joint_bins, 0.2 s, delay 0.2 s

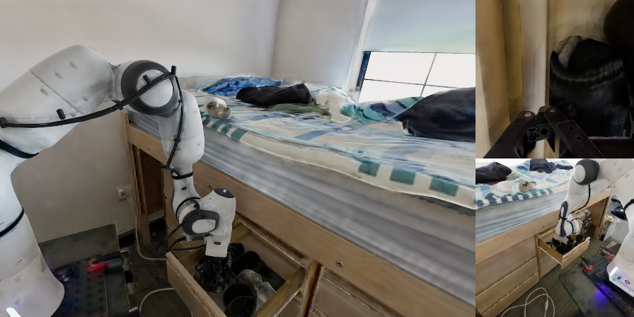R joints 11 52 -7 -124 11 166 69, 451 -2 -548, -17 -5 -98, 95 24 -18, 54. Camera 201 -520 176, 50 77 -40, 85 -52 6

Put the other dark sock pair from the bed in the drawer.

128 128 128 128 129 128 127 188
